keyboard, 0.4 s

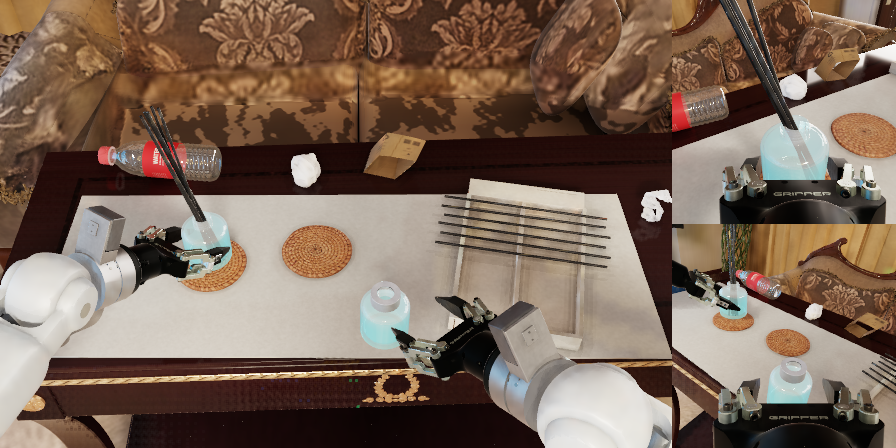R 84 752 560, -45 48 75, 81 -13 57, 67. L -208 828 760, 47 50 73, 84 0 -54, 68. Camera 886, -2 72 69, 100 2 0

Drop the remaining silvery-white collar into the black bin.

R> d7 f5 s1 k4 e4 j5 L> x11
